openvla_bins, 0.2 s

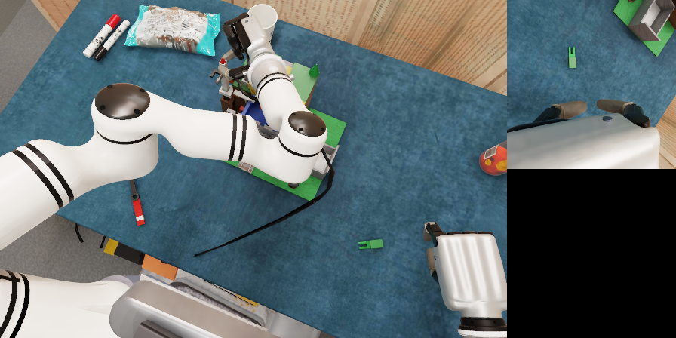R 298 129 569, -5 -8 100, -13 -99 -9, 12, tips -4 79 123, -2 116 129, -9 86 77, -27 86 72, -46 90 69. L -62 -203 653, -78 12 61, 23 -86 46, 12, tips -2 78 132, 0 115 139, 10 86 85, 28 87 81, 46 93 78. Camera 767, 0 -30 -95

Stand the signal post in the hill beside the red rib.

128 128 128 128 128 128 48 128 128 128 128 128 128 128 128 128 128 128 128 128 128 128 128 129 129 127 129 128 0 128 128 128 128 128 128 128 128 128 128 128 128 128 128 128
